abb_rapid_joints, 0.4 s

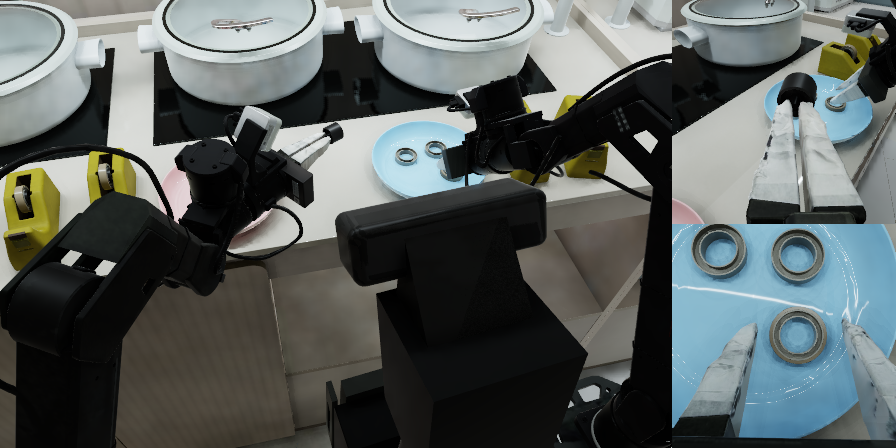R joints 8 112 -56 -12 -3 3, 447 -273 42, 70 6 -71, 8 -100 0, 56. L joints -36 122 -57 -67 -22 -1, 409 -33 174, 55 -84 0, -84 -55 0, 4. Camera -124 101 658, 61 -18 -77, -28 -96 0
T_ROB_R: MoveAbsJ [7.8,112.5,-56.3,-12.1,-3.2,3.3], vmax, fine, tool0;
T_ROB_R: g_MoveTo 55.5;
T_ROB_L: MoveAbsJ [-36.2,122.1,-56.7,-66.9,-21.9,-0.6], vmax, fine, tool0;
T_ROB_L: g_MoveTo 3.8;

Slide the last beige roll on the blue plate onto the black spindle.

T_ROB_R: MoveAbsJ [8.7,114.0,-54.6,-15.0,-6.2,6.2], vmax, fine, tool0;
T_ROB_R: g_MoveTo 56.4;
T_ROB_L: g_MoveTo 0.0;
